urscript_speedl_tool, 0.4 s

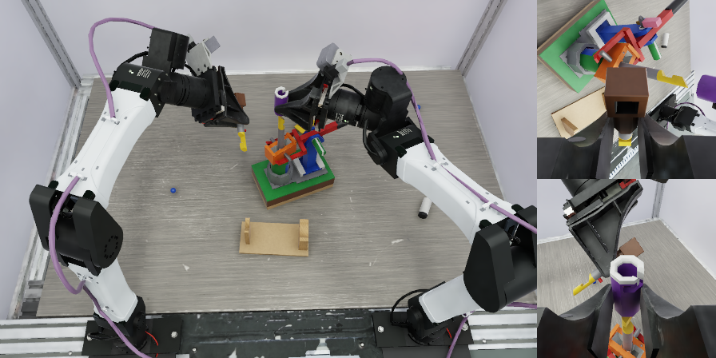R 24 626 538, -94 -2 34, 35 -3 94, 24. L -64 683 548, 71 62 35, 70 -68 -21, 20. Camera 959, -1 86 51, 100 1 0

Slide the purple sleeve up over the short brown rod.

speedl(in_tool([0.000, 0.001, 0.001, 0.00, 0.00, 0.00]), a=5) # right
rq_move(218) # right
speedl(in_tool([0.000, 0.000, 0.000, 0.00, 0.00, 0.00]), a=5) # left
rq_move(234) # left
